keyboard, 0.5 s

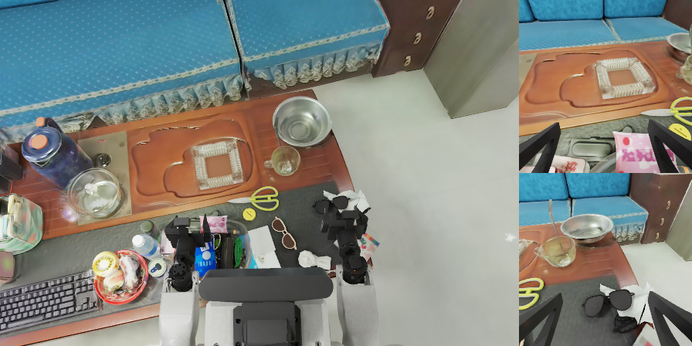R 233 1124 377, -3 33 94, 100 1 3, 89. L -242 1141 357, -1 37 93, 100 -1 2, 89. Camera 1307, -2 91 41, 100 2 0

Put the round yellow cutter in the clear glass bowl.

R> a12 f8 w2 k5 q4 l2 L> a4 r37 s4 k3 e6 j1
